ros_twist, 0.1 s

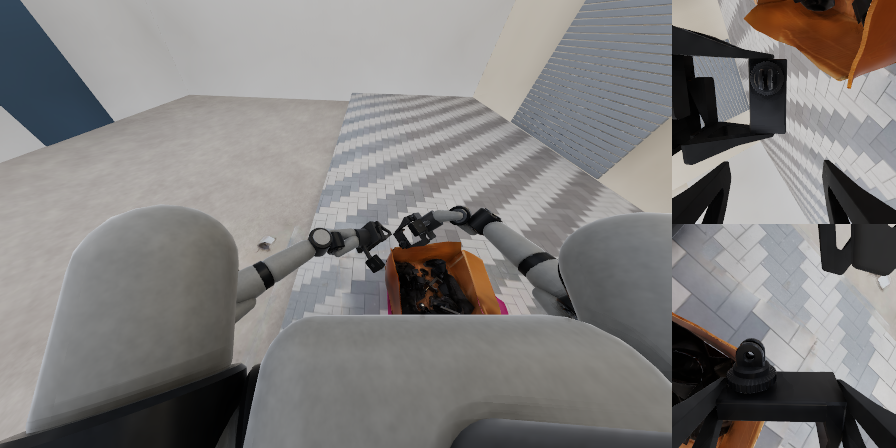R 497 -187 439, 0 61 -79, 80 47 36, 66. L 479 -105 468, 40 -81 -44, 9 51 -86, 55. Base. Camera 64 59 964, 69 -1 -72, 0 -100 0

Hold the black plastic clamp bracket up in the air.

right_twist: {linear: {x: 0.014, y: 0.008, z: -0.001}, angular: {x: 0.06, y: -0.02, z: 0.05}}
right_gripper: {position: 0.025}
left_twist: {linear: {x: 0.010, y: -0.029, z: -0.014}, angular: {x: 0.00, y: 0.00, z: 0.00}}
left_gripper: {position: 0.057}
cmd_vel: {linear: {x: 0.000, y: 0.000}, angular: {z: 0.00}}
